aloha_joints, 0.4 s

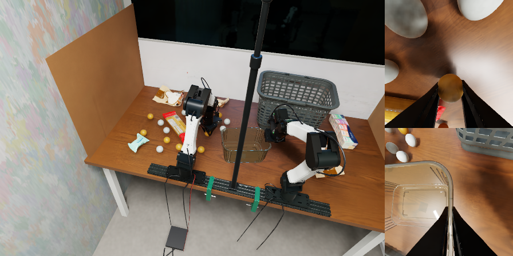R joints 20 71 42 -30 -5 7, 280 -137 122, 46 25 -85, 27 -95 -13, 7. L joints -9 111 68 -45 1 29, 340 203 31, 4 0 -100, -60 -80 -3, 34. Camera -691 41 1022, 71 18 -68, 25 -97 0
[-0.153, 1.936, 1.181, -0.787, 0.009, 0.508, 0.34, 0.347, 1.233, 0.726, -0.520, -0.081, 0.121, 0.07]

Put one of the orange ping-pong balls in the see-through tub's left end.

[-0.224, 1.795, 1.312, -0.990, -0.020, 0.476, 0.27, 0.343, 1.234, 0.712, -0.509, -0.082, 0.117, 0.00]
